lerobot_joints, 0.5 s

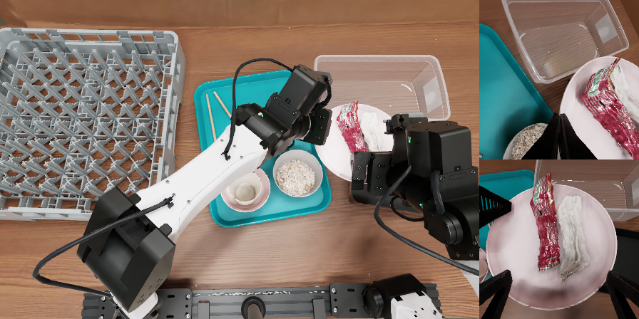R joints 13 57 59 -60 5 10, 256 -221 230, 58 0 -81, 0 -100 0, 94. L joints -44 109 88 -26 9 -26, 361 -131 180, 36 -58 -73, -46 -79 40, 4. Camera 71 36 790, 33 0 -95, -3 -100 -1
{"right_j1.pos": 12.5, "right_j2.pos": 56.6, "right_j3.pos": 58.8, "right_j4.pos": -59.8, "right_j5.pos": 4.8, "right_j6.pos": 9.7, "right_grip.pos": 100, "left_j1.pos": -43.7, "left_j2.pos": 108.8, "left_j3.pos": 87.8, "left_j4.pos": -25.7, "left_j5.pos": 8.7, "left_j6.pos": -25.8, "left_grip.pos": 4}

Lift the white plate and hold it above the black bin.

{"right_j1.pos": 12.7, "right_j2.pos": 57.0, "right_j3.pos": 60.4, "right_j4.pos": -59.9, "right_j5.pos": 5.2, "right_j6.pos": 10.3, "right_grip.pos": 100, "left_j1.pos": -45.2, "left_j2.pos": 108.9, "left_j3.pos": 86.2, "left_j4.pos": -24.2, "left_j5.pos": 6.4, "left_j6.pos": -28.0, "left_grip.pos": 0}
